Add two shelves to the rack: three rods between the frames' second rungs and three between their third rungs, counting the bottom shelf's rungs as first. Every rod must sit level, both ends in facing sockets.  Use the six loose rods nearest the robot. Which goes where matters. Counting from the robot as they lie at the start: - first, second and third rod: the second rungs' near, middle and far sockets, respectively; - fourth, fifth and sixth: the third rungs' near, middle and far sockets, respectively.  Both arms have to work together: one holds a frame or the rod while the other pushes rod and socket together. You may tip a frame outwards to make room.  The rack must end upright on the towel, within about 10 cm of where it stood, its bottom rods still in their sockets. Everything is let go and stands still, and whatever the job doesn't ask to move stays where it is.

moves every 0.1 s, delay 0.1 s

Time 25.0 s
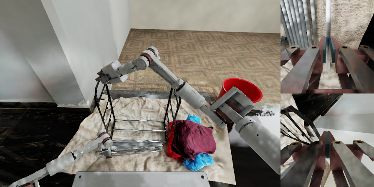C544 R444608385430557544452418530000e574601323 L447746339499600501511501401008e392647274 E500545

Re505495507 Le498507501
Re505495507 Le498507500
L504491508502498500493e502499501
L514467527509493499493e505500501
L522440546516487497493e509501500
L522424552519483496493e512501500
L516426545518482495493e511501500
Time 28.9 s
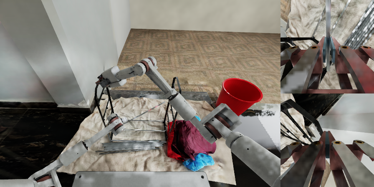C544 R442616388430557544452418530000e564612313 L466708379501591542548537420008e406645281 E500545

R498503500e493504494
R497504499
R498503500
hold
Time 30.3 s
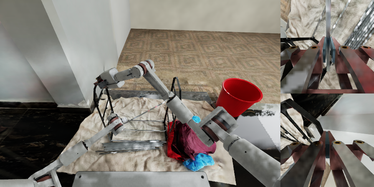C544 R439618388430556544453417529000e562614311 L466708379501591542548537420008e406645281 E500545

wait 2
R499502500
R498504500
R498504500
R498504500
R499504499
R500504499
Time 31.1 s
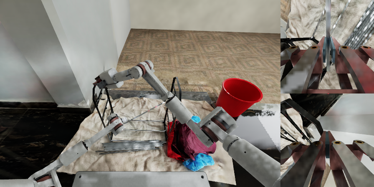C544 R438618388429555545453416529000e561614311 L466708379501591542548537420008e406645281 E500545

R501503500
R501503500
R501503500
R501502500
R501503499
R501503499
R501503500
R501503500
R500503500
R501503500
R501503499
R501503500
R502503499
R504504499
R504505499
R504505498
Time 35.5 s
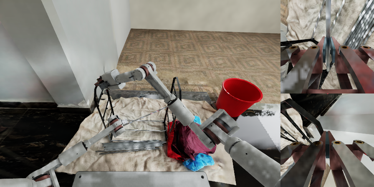C544 R440618387429554545454416528000e563616310 L466711378501591542538539416008e404645282 E500545

R501505499 L500504499500504502493
R501505499 L501504499500505502493
R501505499 L500503500500504502493
R501505499
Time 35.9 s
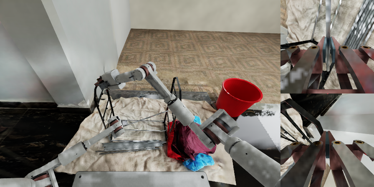C544 R440618387429554545454416528000e563616310 L466712378501591542532540414008e403645282 E500545

R501505499
R501505499
R502505500
R502505500
R501505499
R501505499
R501505499
R502505499
R502505499
R501505500
R501505499
R501505499
R501505499 L499500499
R501505499 L498500498
R502505500 L497500498
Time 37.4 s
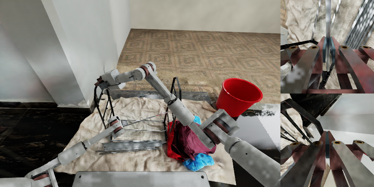C544 R440618387429554545454416528000e563616310 L465712378500591542531540414008e403645282 E500545

R502505499 L497500497
R501505499 L497501497
R501505499 L497501497
R501505499 L497501497e501503493
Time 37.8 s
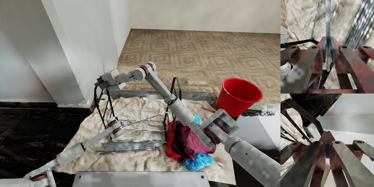C544 R440618387429554545454416528000e563616310 L464713377501591542531540414008e402645281 E500545

R501505500 L497500497e501504492
R501505499 L497501497
R502505499
R502505499
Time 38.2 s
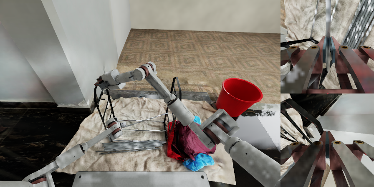C544 R440618387429554545454416528000e563616310 L464713376501591542531540414008e402646279 E500545

R501505499
R501505499
R501505499
R501505499
R502505500
R501505499
R501505499
R502505500
R501505499
R501505499
R502505499
R501505499 L501497502
R501505500 L502495504
R501505499 L501496503
R502505499 L498498501
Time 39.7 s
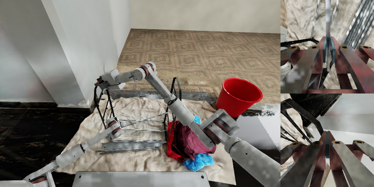C544 R440618387429554545454416528000e563616310 L463712377501591542531540414008e402646280 E500545

R502505500 L496500501
R501505499 L497500501
R501505499 L496500501
R501505499 L496500501
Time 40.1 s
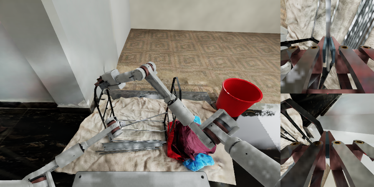C544 R440618387429554545454416528000e563616310 L462712377501591542531540414008e401646280 E500545

R501505499 L497500501
R501505500
R501505499
R502505499
R502505499
R501505499
R501505499
R501505499
R501505500
R502505499
R502505499
R501505499
R501505499
R501505500
R501505500
R502505499 L501500501
R502505499
R501505499 L500500502
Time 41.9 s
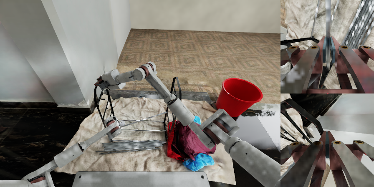C544 R440618387429554545454416528000e563616310 L462712377501591542531539414008e401645280 E500545

R501505499
R501505499
R501505499
R501505499
R501505499
R501505499
R502505499
R502505499
R501505499
R501505499
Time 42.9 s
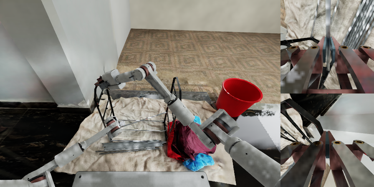C544 R440618387429554545454416528000e563616310 L462713377501591541531539413008e401645280 E500545

R501505499
R501505499
R501505499
R501505499 L500501498500501500493
R501505499 L501501497500503501493
R501505499 L500502496500504502493
R502505499 L500502496500504502493
R502505499 L500501497
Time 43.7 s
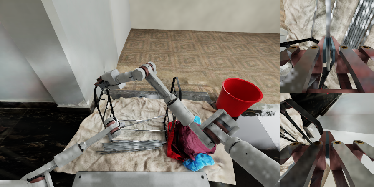C544 R440618387429554545454416528000e563616310 L462713376501591542525540412008e400645280 E500545

R501505499 L500501498500502502493
R501505499 L501502497500504502493
R501505499 L501502496500504501493
R501505499 L500501496500504502493e501502495
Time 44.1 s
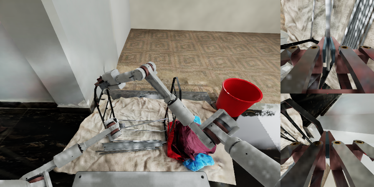C544 R440618387429554545454416528000e563616310 L462714375501591542520541411008e399645280 E500545

R501505499 L500502496500504502493e502503495
R501505499 L500502497500503502493
R501505499
R501505499
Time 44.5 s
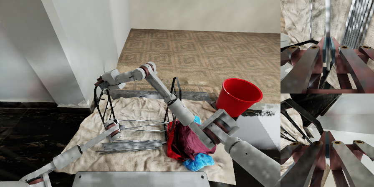C544 R440618387429554545454416528000e563616310 L462714374500591542514541410008e399646279 E500545

R502505500
R502505500
R501505499
R501505499
R501505499
R501505499
R502505499
R502505499
R501505499
R501505499
R501505500
R501505499 L498500500
R502505499 L496500500
R502505499 L498500500
R501505499
R501505499
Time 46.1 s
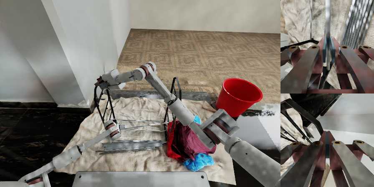C544 R440618387429554545454416528000e563616310 L461714374500591542514541410008e398646279 E500545

R501505499
R501505499
R501505499
R501505499
R502505499
R502505499
R501505499
R501505500
R501505500
R501505499
R501505499 L499500499500502500493
R501505499 L500501497500504501493
R502505499 L500502497500504503493
R502505499 L498502498500504502493
R501505499 L497501498500503501493
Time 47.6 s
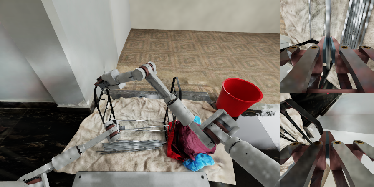C544 R440618387429554545454416528000e563616310 L461715373501591542509541409008e397646279 E500545

R501505499 L496500498500503502493e502503493
R501505499 L497500499500503502493e503504493
R501505499
R501505499
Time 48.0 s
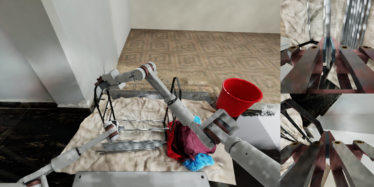C544 R440618387429554545454416528000e563615310 L461715372501591542505542409008e397646278 E500545

R502505499
R502505499
R501505499
R501505499
R501505499
R501505499
R501505499
R501505499
R501505499
R502505499
R502505499
R499500501
R496494502
R496493502
R499491501
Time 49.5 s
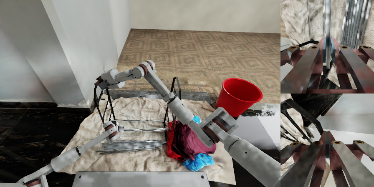C544 R440618388430556544453417529000e562614311 L460715372500591542504542409008e397646277 E500545

R500488500
R500485500
R500487500
R504489499500500500528
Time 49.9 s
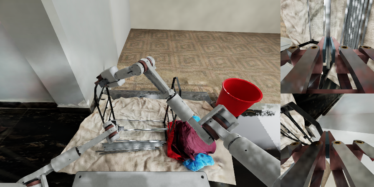C544 R441615388431557544451418530000e562612312 L460715373500591542503542409008e397646278 E500545

R509491497500500500528
R511491497500500500523e503505497
R511491496500500500506e502505497
R510491496
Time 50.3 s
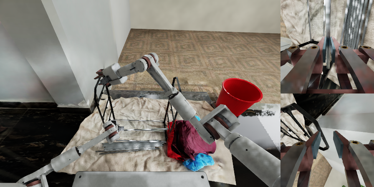C544 R444611386431557544451418530028e563612313 L460715373500591542503542409008e397646278 E500545

R505494498
R501499500
hold
hold
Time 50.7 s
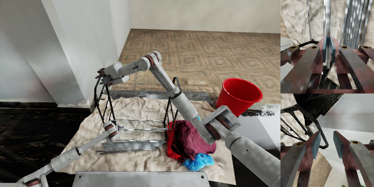C544 R446610386431557544451418530028e564613312 L460715373500591542503542409008e397646278 E500545

hold
R504504501499501500500e503502499
R514519504496505499500e508507498
R529540507493509497500e516513496
R543559508490513494500e523519493
R555573507487518493500e527522490
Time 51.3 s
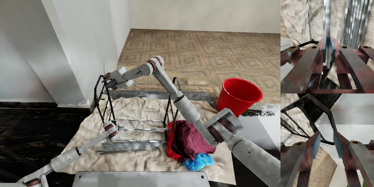C544 R457625388439565546453424545028e570618310 L460715373500591542503542409008e397646278 E500545

R565581503487521493500e532525486
R574587497487523491500e536527483
R580589490487524491500e538526480
R582586484488524491500e539525477
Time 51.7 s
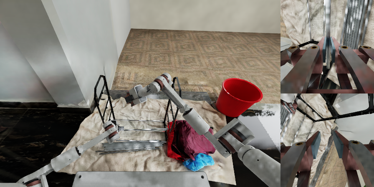C544 R487661388464580548466441573028e584628304 L460715373500591542503542409008e397646278 E500545

R583580478490524491500e537523476
R578570474492522491500e535520476
R570560473493519492500e531516477
R559547475495516493500e526512480
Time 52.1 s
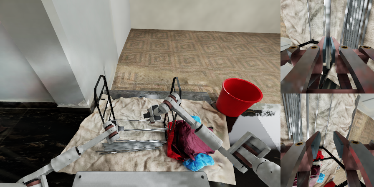C544 R520691378490589545488454588028e598637295 L460715373500591542503542409008e397646278 E500545

R544534479497512494500e519508485
R525519487499507497500e511505491
R509507495e505502496
R502501499
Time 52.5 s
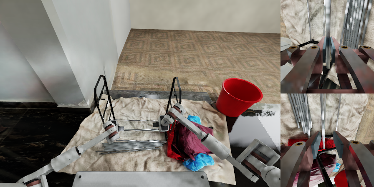C544 R532701372500590543496457590028e604639290 L460715373500591542503542409008e397646278 E500545

hold
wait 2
R500506502
R500512503500499500500
R500514502
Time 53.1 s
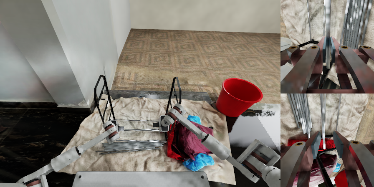C544 R532702373500590543496457590028e604640289 L460715373500591542503542409008e397646278 E500545

R500514502
R499513503499499499500
R499512503
R499508502
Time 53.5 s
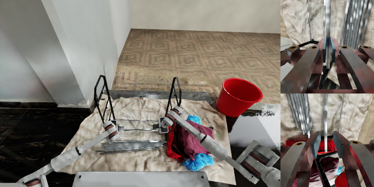C544 R532708373500591542495458590028e604640289 L460715373500591542503542409008e397646278 E500545

R500507501
R500508501
R500508502
R500505501
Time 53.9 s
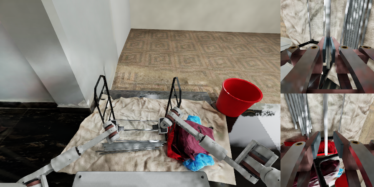C544 R532711375500591542495458590028e603640289 L460715373500591542503542409008e397646278 E500545

R500505501
R500505502
R500505502e495503496
R499505502e495503495
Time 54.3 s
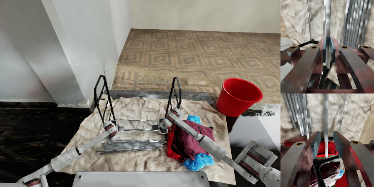C544 R532713375501590543494458590028e602641289 L460715373500591542503542409008e397646278 E500545

R499505501
R500504502
R500504502
R500503502
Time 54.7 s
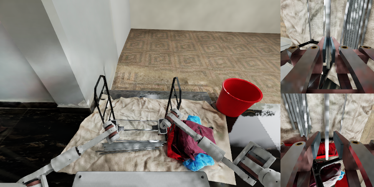C544 R532715376500591542495458590028e601641288 L460715373500591542503542409008e397646278 E500545

R500503501
R500503501
R500503501
R500504502
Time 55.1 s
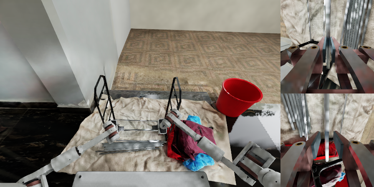C544 R532717377500591542495458590028e600641288 L460715373500591542503542409008e397646278 E500545

R500504502
R500503501
R500503501
R500503502
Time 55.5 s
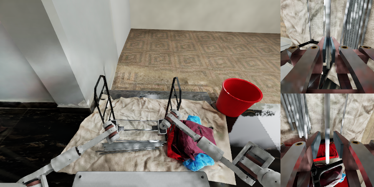C544 R532718377500591542495458591028e600641288 L460715373500591542503542409008e397646278 E500545

R500502501
R500501500500499500495
R500500500500499500495
R500500500500500500495
